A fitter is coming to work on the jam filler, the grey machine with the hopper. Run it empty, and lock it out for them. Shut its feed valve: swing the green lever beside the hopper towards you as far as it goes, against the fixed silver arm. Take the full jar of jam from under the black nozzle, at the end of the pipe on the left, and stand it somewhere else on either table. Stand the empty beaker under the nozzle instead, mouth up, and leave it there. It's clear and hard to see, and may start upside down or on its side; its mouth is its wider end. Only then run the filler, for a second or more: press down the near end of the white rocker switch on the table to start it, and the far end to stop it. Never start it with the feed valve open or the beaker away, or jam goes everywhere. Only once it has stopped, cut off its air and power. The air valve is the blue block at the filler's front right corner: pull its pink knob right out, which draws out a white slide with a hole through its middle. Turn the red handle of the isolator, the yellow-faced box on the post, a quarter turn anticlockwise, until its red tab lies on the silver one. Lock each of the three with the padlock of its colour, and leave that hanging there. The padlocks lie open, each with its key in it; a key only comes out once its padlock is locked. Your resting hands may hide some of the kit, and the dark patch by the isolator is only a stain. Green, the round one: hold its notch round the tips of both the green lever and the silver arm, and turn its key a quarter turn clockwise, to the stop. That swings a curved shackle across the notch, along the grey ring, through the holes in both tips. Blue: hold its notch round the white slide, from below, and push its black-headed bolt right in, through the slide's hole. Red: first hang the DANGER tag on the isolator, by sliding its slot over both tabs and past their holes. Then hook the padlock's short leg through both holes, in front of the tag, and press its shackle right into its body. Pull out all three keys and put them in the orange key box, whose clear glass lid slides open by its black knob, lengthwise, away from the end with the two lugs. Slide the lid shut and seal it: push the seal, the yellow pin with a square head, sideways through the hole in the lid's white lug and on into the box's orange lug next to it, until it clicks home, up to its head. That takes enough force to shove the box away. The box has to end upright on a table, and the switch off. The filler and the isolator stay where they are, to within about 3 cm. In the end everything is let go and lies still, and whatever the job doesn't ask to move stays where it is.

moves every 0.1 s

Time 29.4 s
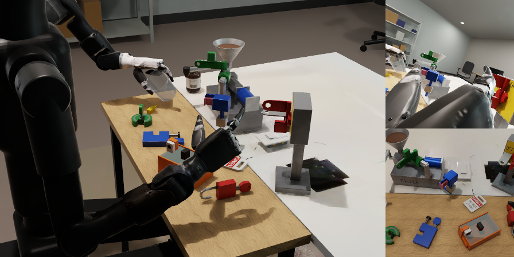C529 R516639515515470594590465475097e437683458 L475670628550569448585450516068e394609644

L502506514486489503490
L503507512486489503490e492514499
L504507511486490504490e485519499
L504507511485489504490
L504507512485488503490
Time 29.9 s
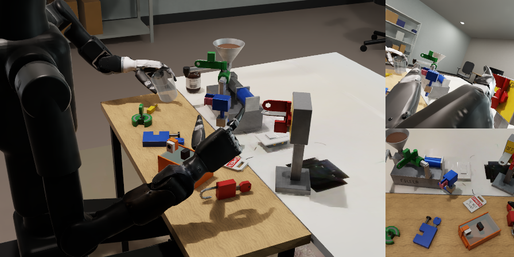C529 R516639515515470594590465475097e437683458 L477673635557559443582464545068e390616643

L505507511486490504490
L506507510486490504490
L507506511486489503490
L507506511487490504490e494514497
L505504505493495502490e491514498
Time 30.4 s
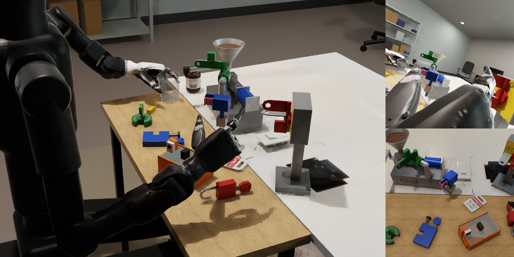C529 R516639515515470594590465475097e437683458 L480675641564549441574483565068e389621643

L504502507494494501490
L505504508493494502490
L507502506493495502490
L507501505494496502490e497510497
L505500503497498501490e494511497
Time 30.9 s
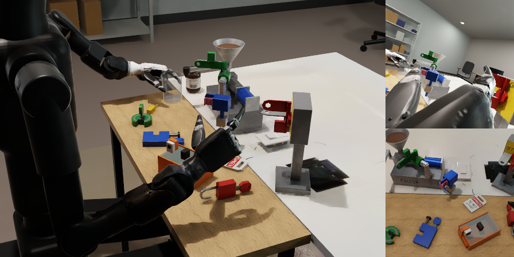C529 R516639515515470594590465475097e437683458 L482677644568544441568494573068e388624642

L503500504497497500490
L502504504496496501490
L504503505495496501490
L505502504496497501490
L504500502
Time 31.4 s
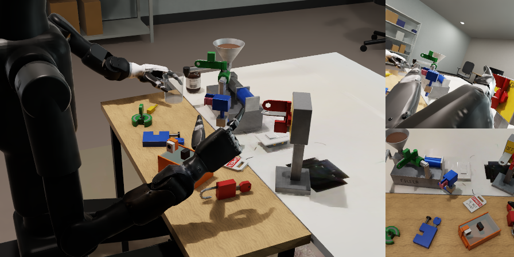C529 R516639515515470594590465475097e437683458 L483679646570542443563500577068e388627641

L502498500e497505499
L501498500e496505499
hold
hold
hold
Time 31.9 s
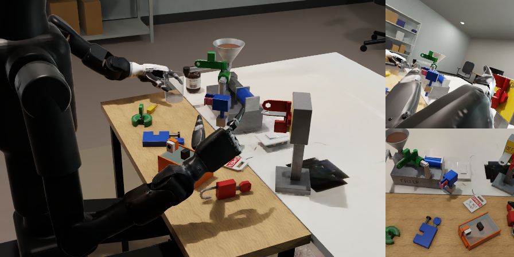C529 R516639515515470594590465475097e437683458 L484678647571542443563500578068e387628641

hold
hold
hold
hold
hold
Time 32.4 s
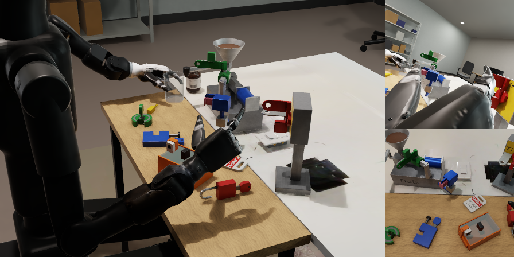C529 R516639515515470594590465475097e437683458 L484678646571542443563500578068e388628641

L507500493
L513501487
L518500482
L518499483
L514498488
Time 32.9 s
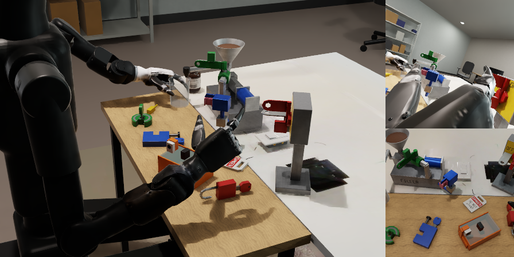C529 R516639515515470594590465475097e437683458 L489680640570542443563501578068e391630640

L512498491
L510498493e504507497
L509498492e503507497
L507498493
L505501495
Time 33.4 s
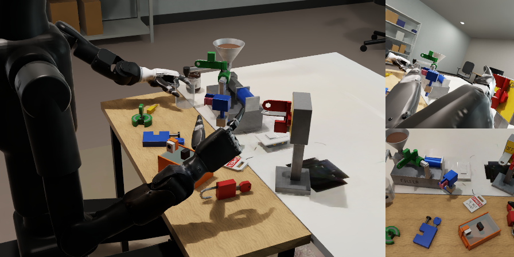C529 R516639515515470594590465475097e437683458 L493679637570542442563500577068e394632639

L504503498
L502505499
L501506500
L501504501501500500531
L500502501501500501531
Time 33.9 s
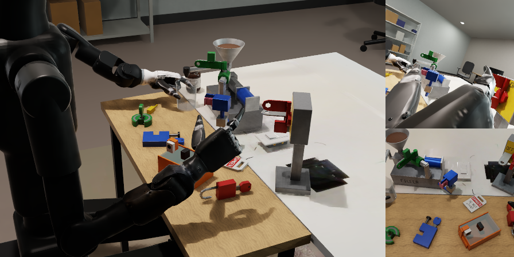C529 R516639515515470594590465475097e437683458 L495681636570542443563500577077e395634638

L500501501500499501521
L500500501500499500506
hold
hold
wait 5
R499498502495500498495 L491494507
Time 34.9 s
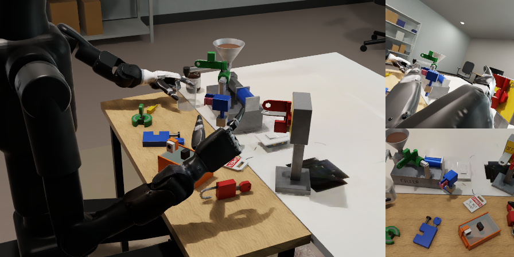C529 R516639515515470594590465475096e437682458 L494681636570542443563500578089e394633638

R497497505491501496495 L483487513
R496495506486501494500 L480486518
R495494507484501493500 L481488517
R496493507482501491500 L487491511
R498495508482500492500 L490493508
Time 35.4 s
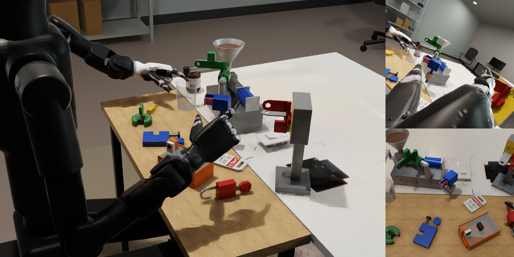C529 R515638518516494599585450483094e441681453 L487676643570543444563500578090e388628641

R500496508482500492500 L495496503
R500496509482500492500 L498498501
R501496510482500492500
R502496510482499491500 Le496505499
R503497511481499491500 Le496505498
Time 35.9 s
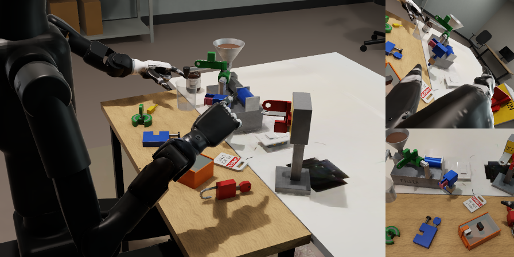C529 R515638523518524595578437501094e451678448 L486674644571542443562500578090e386628641

R504498511481499492500 L498501499
R504497512482498492500e526492506 L499502499
R505498513482498492500e525493512
R507498514484499492500
R508498515483498492500
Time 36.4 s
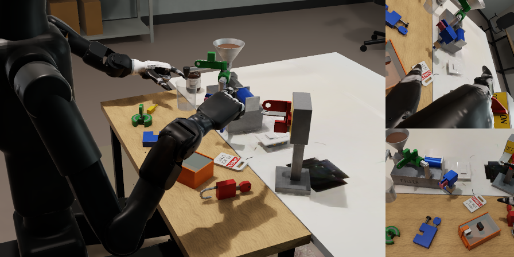C529 R517640529520552583570433525094e464673450 L486674643571542443563500578090e386628641

R508501516482498493500
R510500515482498492500e527489519
R510501516482497492500e524490523
R510500519484497493500
R511501519484497492500
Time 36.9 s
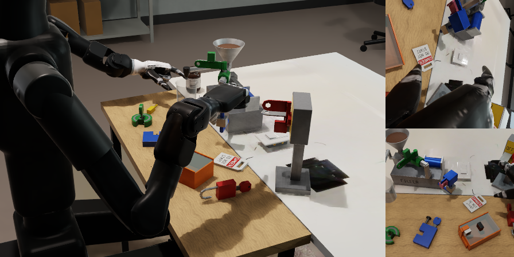C529 R522644536525573563561437549094e476667456 L486674643570542443563500578090e386628641

R511503518483496492500
R513505516482497492500
R515505516482497492500
R514505517482496492500
R515506517482496492500
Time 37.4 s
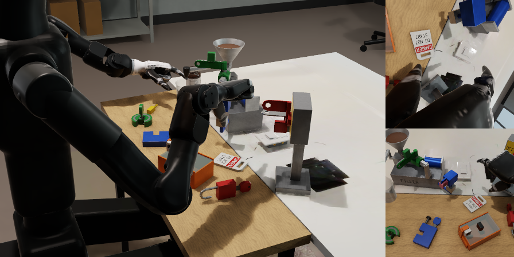C529 R528649544532586539550450570094e488658463 L486674643570542443563500578090e386628641

R516506516482496492500
R516507515482496492500 Le497504499
R517508514483496492500 Le497505499
R518509514483496492500
R519509514483496492500
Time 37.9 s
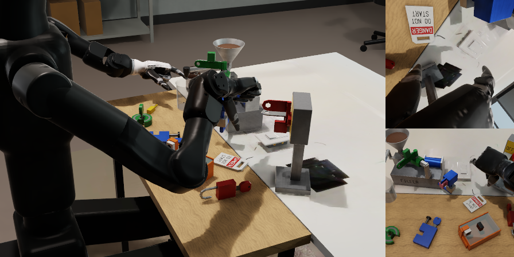C529 R536657549542590512540470586094e496648471 L486674643571542443563500578090e385629640

R517509515483495491500e519469515
R518509515484494491500e518467514
R522508511483495490500
R524509508483496490500
R521511511484495491500
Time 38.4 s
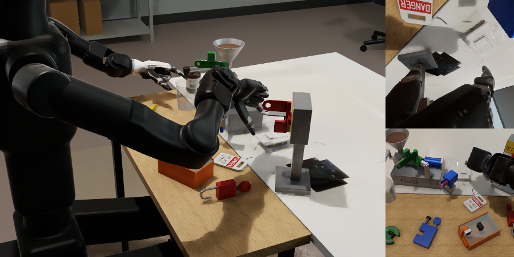C529 R546665554554583489530493595094e502636478 L486674643571542443563500578090e385629640

R510505511491496495500e509476514
R509504509493497495500e508475511
R514503506491496493500
R516504503491498494500
R511504505493497496500
